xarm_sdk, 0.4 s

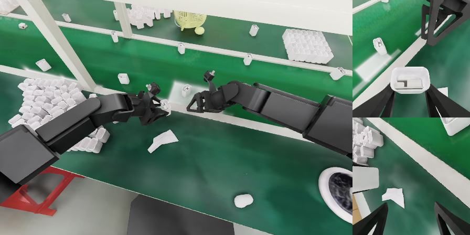R 540 -43 98, 11 66 -74, 37 -72 -59, 67. L 529 76 112, 35 -74 -58, -91 -41 -2, 42. Base. Camera 218 24 593, 50 1 -87, 1 -100 0
right.set_servo_cartesian([540.1, -43.3, 98.3, -141.6, -19.1, 12.5])
right.set_gripper_position(566)
left.set_servo_cartesian([528.9, 75.7, 112.3, -177.6, -54.4, -67.6])
left.set_gripper_position(357)
base.move(0.0, 0.0, 0.0)

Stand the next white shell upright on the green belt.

right.set_servo_cartesian([583.5, -42.0, 92.4, -151.3, -29.9, 23.0])
right.set_gripper_position(575)
left.set_servo_cartesian([607.1, 109.5, 114.8, -177.2, -55.8, -44.6])
left.set_gripper_position(251)
